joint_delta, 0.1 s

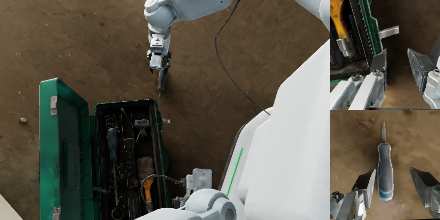R joints -22 43 -43 66 -7 4 -58, 417 -286 88, -7 25 -97, 96 27 0, 48. L joints -30 -69 126 -137 -105 17 -52, 152 146 229, 10 0 -99, -94 -32 -10, 27. Camera 218 146 1100, 11 -28 -95, -93 -37 0

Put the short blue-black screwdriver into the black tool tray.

R489504511478493519502501 L507499503492508495489501
